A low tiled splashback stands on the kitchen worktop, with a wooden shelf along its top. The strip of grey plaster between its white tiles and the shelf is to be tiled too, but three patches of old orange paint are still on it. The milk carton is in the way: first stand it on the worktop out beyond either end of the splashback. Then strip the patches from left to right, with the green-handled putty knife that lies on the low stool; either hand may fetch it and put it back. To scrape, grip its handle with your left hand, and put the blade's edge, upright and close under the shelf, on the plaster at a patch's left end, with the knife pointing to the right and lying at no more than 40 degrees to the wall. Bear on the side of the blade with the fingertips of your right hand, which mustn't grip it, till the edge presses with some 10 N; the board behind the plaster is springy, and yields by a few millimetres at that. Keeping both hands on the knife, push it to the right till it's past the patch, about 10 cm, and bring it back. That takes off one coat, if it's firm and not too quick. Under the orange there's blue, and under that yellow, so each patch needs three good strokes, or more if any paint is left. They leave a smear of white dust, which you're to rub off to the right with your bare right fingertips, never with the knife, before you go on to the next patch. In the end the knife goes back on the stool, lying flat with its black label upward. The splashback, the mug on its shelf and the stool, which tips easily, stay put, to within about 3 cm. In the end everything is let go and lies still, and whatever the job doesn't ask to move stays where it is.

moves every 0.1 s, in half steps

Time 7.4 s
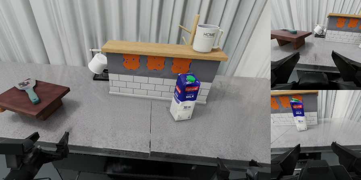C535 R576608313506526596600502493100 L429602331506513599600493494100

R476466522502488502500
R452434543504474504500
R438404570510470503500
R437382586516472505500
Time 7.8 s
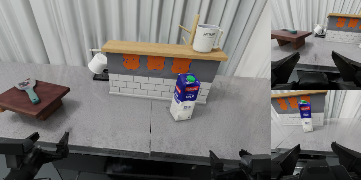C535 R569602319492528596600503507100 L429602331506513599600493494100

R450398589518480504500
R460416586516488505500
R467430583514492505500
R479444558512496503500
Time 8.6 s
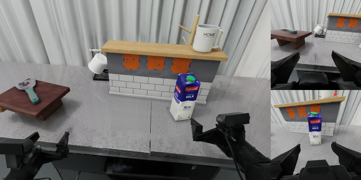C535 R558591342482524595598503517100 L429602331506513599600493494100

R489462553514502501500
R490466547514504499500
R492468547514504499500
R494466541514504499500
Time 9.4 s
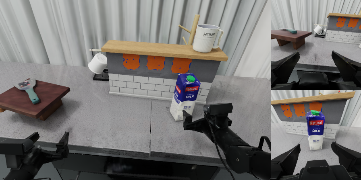C535 R555593353485524596599501515100 L429602331506513599600493494100

R496460522514502501500
R496460522514502501500
R497458516514502501500
R499458510514502501500
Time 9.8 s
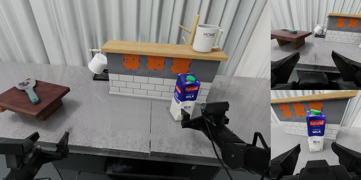C535 R555594356485524596599500515100 L429602331506513599600493494100

R501456506514500503500
R501456506514500503500
R500456504512500503500
R503456506512502503500
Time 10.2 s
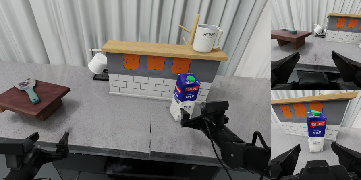C535 R554593356485522596599500515100 L429602331506513599600493494100

R502462504512502501500
R504472500508500501500
R504482498
R502490498
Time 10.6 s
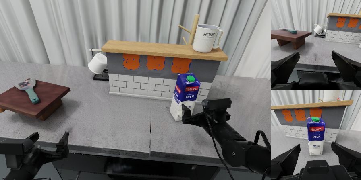C535 R555589357485518597599500515100 L429602331506513599600493494100

hold
hold
R500504500
R500504500
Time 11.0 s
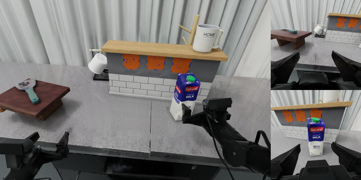C535 R555588357485518597599500515100 L429602331506513599600493494100

hold
hold
hold
hold
R497506530
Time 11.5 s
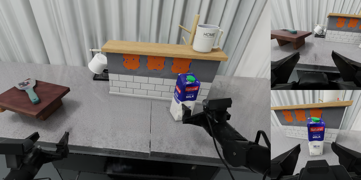C535 R555588357485518597599500515100 L429602331506513599600493494100

R493510559
R492512567
R493512573502498500500
R493510579
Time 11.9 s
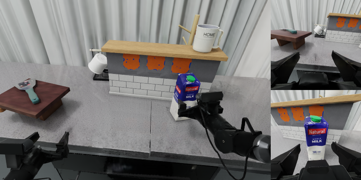C535 R553591368485519597599500516100 L429602331506513599600493494100

R492508569
R493504557
R494500545
R497494528
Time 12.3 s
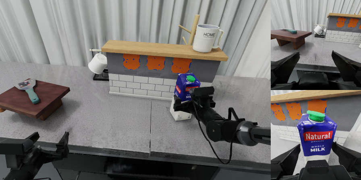C535 R552593377484520597599500516100 L429602331506513599600493494100

R499492514
R502490504504500502460
R502488502504500502460
R502488500504500502460
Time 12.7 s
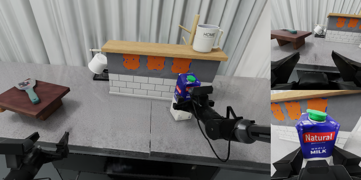C535 R552594378484520597599500517071 L429602331506513599600493494100

R502488500504500502475
R502488500504500502476
R500490500504500502476
R500490500
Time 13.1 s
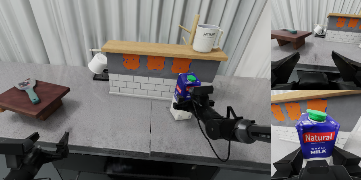C535 R552593378484519597599500517071 L429602331506513599600493494100

R499454488
R498420476
R498428478
R497460486
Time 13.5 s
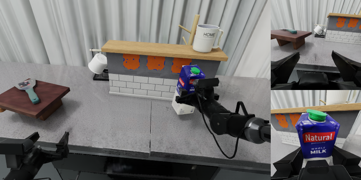C535 R553583376484516597599500516071 L429602331506513599600493494100

R493494493
R491508495
R493506495
R494504497
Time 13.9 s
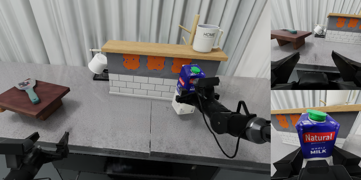C535 R552583376484517597599501516071 L429602331506513599600493494100

R496502496
R496502498
hold
hold
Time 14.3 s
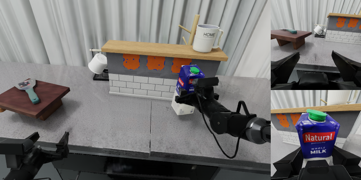C535 R552583376483518597599500517071 L429602331506513599600493494100

hold
hold
R530500493500508500490 L504470502500502500460
R561502488500514500490 L506440501498504502460
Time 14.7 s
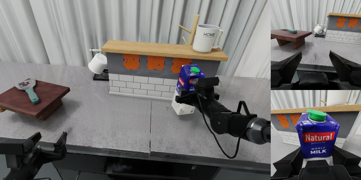C535 R553582375485518597599500515071 L429602331507514599600493494076

R587504484500522498490 L510412503498506502475
R569508488498518500490 L508418503502504502494
R567508488498516500490 L505416506500504502500
R575510487498518500490 L503412510496502502500
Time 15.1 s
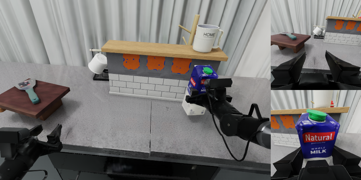C535 R565582373495517598600500505071 L430592332508517598600494493061

R591512484498522500490 L501396512494502501500
R565512488498516500490 L501416510
R565512488498516500490 L494426519494496499500
R573510489498518500490 L484428528486492499500
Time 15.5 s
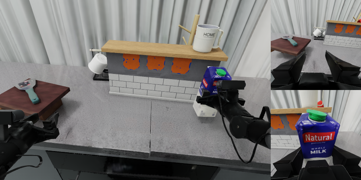C535 R576582371505517598600500495071 L429581334507522597600493495061

R589510488498522500490 L479416534482488500500
R565510490498516500490 L484432526490492499500
R565512490498516500490 L480450526490490499500
R574514491498518500490 L473464531486486497500
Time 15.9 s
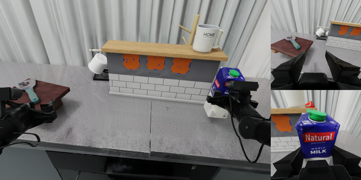C535 R588582370515517597599500485071 L427574338500531595600491503061

R590512492498522500490 L465462537482482498500
R564512494498516502490 L478466528488488497500
R566514500498516502490 L480472526490488499500
R575514503498518502490 L478478528490484499500
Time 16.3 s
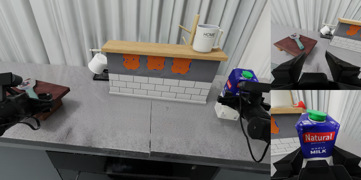C535 R599583368524518595597500475071 L422573343492541591599490513061

R593514504498522500490 L469480535488478497500
R567510504500516500490 L474478524494482499500
R569512504500516500490 L472480525494482501500
R577512503502518500490 L470484527492478503500
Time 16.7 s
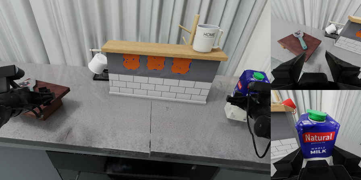C535 R610584368534518592594500466071 L419574348484548586597489524061

R593514502502522500490 L465488531490474501500
R568510502502516500490 L472484521494480503500
R546530502500510500490 L462490524494474505500
R534552503500508500490 L453500532491466507500
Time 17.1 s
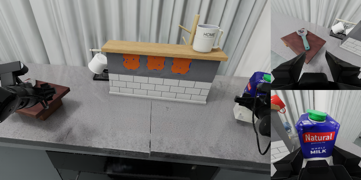C535 R620587369541518590591499459071 L415576353474555580593490536061

R526554502 L445504535493458509500
R516546499 L447504531495458510500
R510530497 L450500523497462510500
R510516497 L459482510501474510500
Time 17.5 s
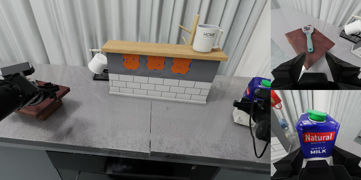C535 R621592369542518589591499458071 L409583359460560570584494553061

R508512495 L462478505503478512500
R508512495 L462478501503480514500
R508512495 L462480501503478516500
R508512495 L462480499503478516500
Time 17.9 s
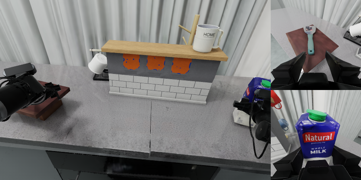C535 R621593369542518589590499457071 L407585362455560567581495559061

R508510497 L464478497501478516500
R504506498 L461476495501480516500
L461474493501480516500
L461470493503480516500
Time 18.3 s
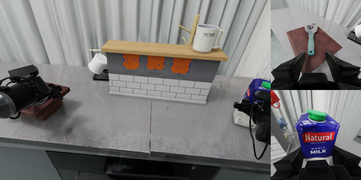C535 R622594369543518589590499457071 L406588363451560563578497563061

R500500500502500502531 L465466489505482516500
R500500500500500500531 L467460487505486516500
R500500500500500500523 L469458485505488516500
R500504500498500500505 L469460485503488516500
